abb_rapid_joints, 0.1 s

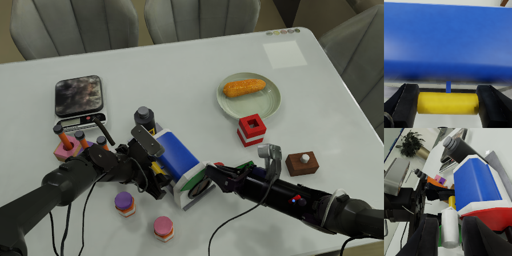R joints 11 89 -25 -44 -52 74, 311 -93 148, 64 72 -27, 32 -56 -76, 19. L joints -27 109 -66 -51 28 76, 373 30 73, 30 -54 -79, -87 -50 0, 48. Camera 13 7 743, 57 -9 -82, -16 -99 0
T_ROB_R: MoveAbsJ [10.5,89.2,-24.7,-43.7,-51.8,74.2], vmax, fine, tool0;
T_ROB_R: g_MoveTo 18.7;
T_ROB_L: MoveAbsJ [-27.1,108.9,-66.2,-51.1,28.3,75.7], vmax, fine, tool0;
T_ROB_L: g_MoveTo 47.7;

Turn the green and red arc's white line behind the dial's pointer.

T_ROB_R: MoveAbsJ [10.5,89.0,-25.0,-44.4,-51.2,75.1], vmax, fine, tool0;
T_ROB_R: g_MoveTo 30.7;
T_ROB_L: g_MoveTo 36.2;
